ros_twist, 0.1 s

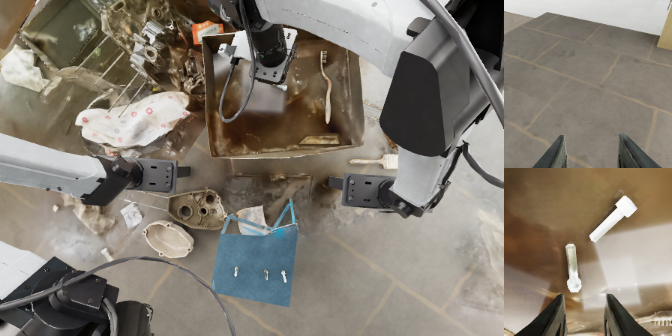R 252 -28 426, -5 -24 -97, 96 -27 2, 27. L -311 139 646, -94 3 -35, 2 100 1, 35. Camera 39 5 933, -1 3 -100, 7 -100 -3

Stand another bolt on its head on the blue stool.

right_twist: {linear: {x: 0.000, y: 0.000, z: 0.000}, angular: {x: 0.00, y: 0.00, z: 0.00}}
right_gripper: {position: 0.028}
left_twist: {linear: {x: 0.000, y: 0.000, z: 0.000}, angular: {x: 0.00, y: 0.00, z: 0.00}}
left_gripper: {position: 0.035}
